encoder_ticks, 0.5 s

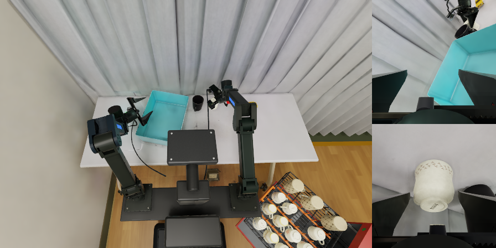R joints 3 154 118 -31 -18 -30, 586 -168 45, 39 30 -87, -61 79 0, 80. L joints 17 117 48 48 63 -110, 449 231 205, 69 -71 -16, -53 -34 -78, 84. Camera -84 23 993, 47 0 -88, 0 -100 0
2078,3800,3395,1701,1846,1703,80,2242,3384,2599,2591,2765,799,84

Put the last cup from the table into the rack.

2079,3805,3399,1707,1847,1706,25,2242,3384,2599,2591,2765,799,84
